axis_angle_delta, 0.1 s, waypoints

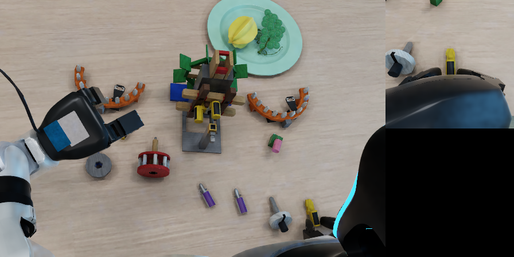R 125 -190 16, 69 10 -72, 15 -99 0, 23, tips -34 70 133, -34 98 125, -59 42 53. L 256 207 184, 35 -59 -73, -1 -78 62, 26, tips 25 66 118, 25 100 120, 54 44 49. Camera 6 210 728, 41 -20 -89, -6 -98 19

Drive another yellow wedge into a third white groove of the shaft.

right position: 0.2 -0.1 -0.4; rotation: 0.91 -0.40 -0.13 1.1; gripper: 2.2; thumb: 0.0 0.0 0.0; index: 0.1 -0.1 0.0
left position: 0.0 0.0 0.0; rotation: 0.19 -0.64 -0.75 0.7; gripper: 3.2; thumb: 0.0 0.1 0.0; index: 0.0 -0.1 0.0
